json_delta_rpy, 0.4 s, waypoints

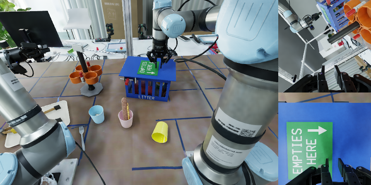R 525 -167 221, 6 -4 -100, -23 -97 2, 26. L 586 434 327, 37 -93 3, 52 18 -84, 22. Camera -144 -25 651, 73 -3 -68, -6 -100 -2

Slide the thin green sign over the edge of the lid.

{"right": {"position": {"x": 18.1, "y": -32.0, "z": -6.0}, "rotation": {"roll": 2.2, "pitch": 3.4, "yaw": -0.6}}}
